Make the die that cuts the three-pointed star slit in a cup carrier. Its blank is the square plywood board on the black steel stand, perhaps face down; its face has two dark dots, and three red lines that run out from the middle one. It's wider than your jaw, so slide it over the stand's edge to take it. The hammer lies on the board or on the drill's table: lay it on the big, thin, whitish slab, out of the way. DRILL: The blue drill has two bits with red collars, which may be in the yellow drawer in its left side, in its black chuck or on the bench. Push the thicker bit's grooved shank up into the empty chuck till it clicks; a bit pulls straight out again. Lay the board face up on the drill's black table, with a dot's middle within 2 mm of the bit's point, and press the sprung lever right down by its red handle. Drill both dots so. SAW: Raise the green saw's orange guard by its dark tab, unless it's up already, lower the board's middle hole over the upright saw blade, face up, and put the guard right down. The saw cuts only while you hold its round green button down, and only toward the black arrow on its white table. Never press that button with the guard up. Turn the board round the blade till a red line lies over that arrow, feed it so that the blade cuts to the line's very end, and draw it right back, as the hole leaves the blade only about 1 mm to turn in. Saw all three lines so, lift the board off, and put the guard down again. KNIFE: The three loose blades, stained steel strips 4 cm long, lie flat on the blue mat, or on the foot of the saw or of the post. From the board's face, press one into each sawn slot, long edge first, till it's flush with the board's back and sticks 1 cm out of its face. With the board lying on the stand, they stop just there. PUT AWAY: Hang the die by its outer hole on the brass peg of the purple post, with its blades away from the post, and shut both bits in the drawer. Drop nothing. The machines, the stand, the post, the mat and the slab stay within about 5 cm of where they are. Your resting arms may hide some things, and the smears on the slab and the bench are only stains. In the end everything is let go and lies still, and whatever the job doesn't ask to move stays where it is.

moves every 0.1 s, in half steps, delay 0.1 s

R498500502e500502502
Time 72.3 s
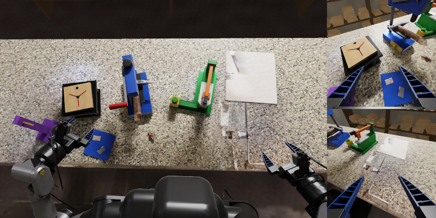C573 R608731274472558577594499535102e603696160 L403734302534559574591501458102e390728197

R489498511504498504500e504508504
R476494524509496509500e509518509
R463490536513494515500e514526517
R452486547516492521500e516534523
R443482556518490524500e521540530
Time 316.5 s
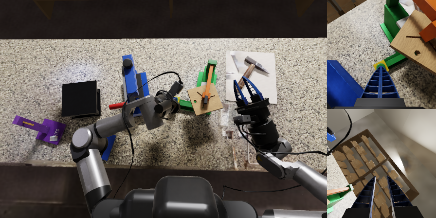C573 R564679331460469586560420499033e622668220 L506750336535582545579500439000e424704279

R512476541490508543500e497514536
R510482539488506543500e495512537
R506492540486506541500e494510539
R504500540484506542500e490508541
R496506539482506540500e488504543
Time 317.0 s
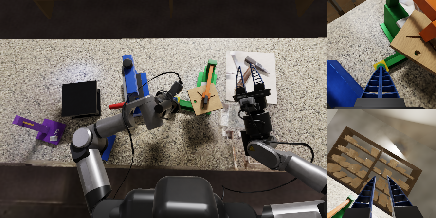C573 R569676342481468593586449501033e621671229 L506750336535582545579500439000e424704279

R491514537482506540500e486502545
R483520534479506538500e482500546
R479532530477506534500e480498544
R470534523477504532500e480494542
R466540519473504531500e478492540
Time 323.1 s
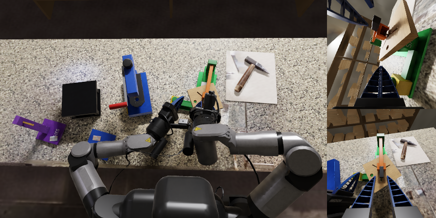C573 R540727322515569570598501478033e589654261 L517742333560512579520594471000e412726263

L528506437532522517500e490518479
L527506439530520515500e492516481
L525508441525518514500e492514483
L519504448521516512500e493512485
L514504457517512510500e493508487
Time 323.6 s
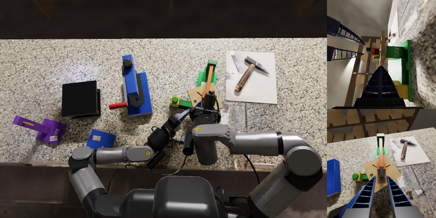C573 R540727322515569570598501478033e589654261 L524743318573502569503600494000e410730259

L509504469513508507500e495506490
L506504481506506503500e497504494
L503502494e500502498
hold
hold
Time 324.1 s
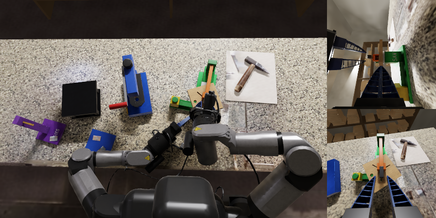C573 R540727322515569570598501478033e589654262 L525743314576500565500600500000e409731257

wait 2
R501510514e499506506
R507532537e499520514
R514542543e500526518
R512530519e499516510
R502512504
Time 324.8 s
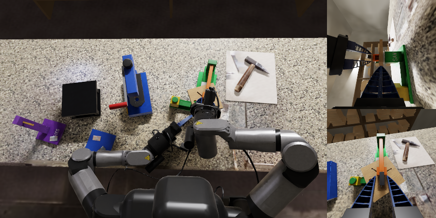C573 R541732328515569571598501478033e589657263 L525743314576500565500600500000e409731257

R498504500
hold
hold
hold
R500502500498500498467 L500500500500500500530
R500502500498500498467 L500500500500500500530
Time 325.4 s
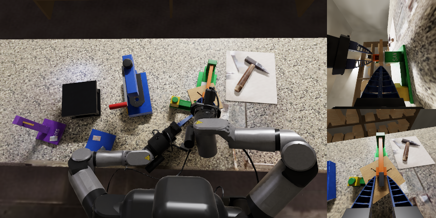C573 R541732328515569570598500478026e589657264 L525743314576500565500600500004e409731257

R500500502500500500481 L500500500500500500521
R498498502500500500487e511524507
R498498502500500500487e513528509
R498500500500500502487
R500488502
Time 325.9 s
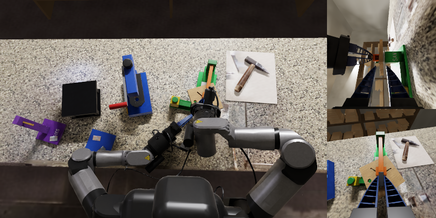C573 R541733328516570570598500478014e590660265 L525743314576500565500600500029e409731257

R500474504496500502490
R501466506
R501462506498500502490e508502495
R501468506e508508499
R501472508498500502490
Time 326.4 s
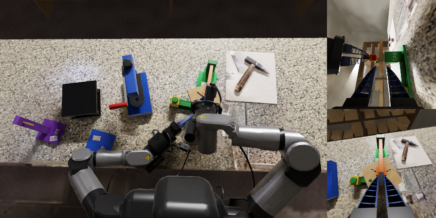C573 R541727329515573567598500478014e591660264 L525743314576500565500600500029e409731257

R501470508496500500490
R501462512496500500490
R501460512498502502490
R501466512e502506502
R501468512500500502490e502508504
